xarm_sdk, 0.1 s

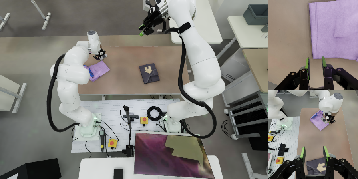R 434 -86 558, 0 70 -72, 100 0 0, 48. L 610 302 60, 0 0 -100, -65 76 0, 31. Camera -240 -25 1150, 41 -1 -91, -3 -100 0
right.set_servo_cartesian([434.5, -86.2, 557.9, -179.7, -44.2, 89.8])
right.set_gripper_position(464)
left.set_servo_cartesian([610.3, 301.8, 60.5, 179.9, -0.2, -139.4])
left.set_gripper_position(297)

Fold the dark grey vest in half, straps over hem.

right.set_servo_cartesian([438.2, -97.1, 522.4, -180.3, -42.8, 90.7])
right.set_gripper_position(467)
left.set_servo_cartesian([610.3, 301.8, 60.4, 180.0, -0.1, -139.3])
left.set_gripper_position(295)
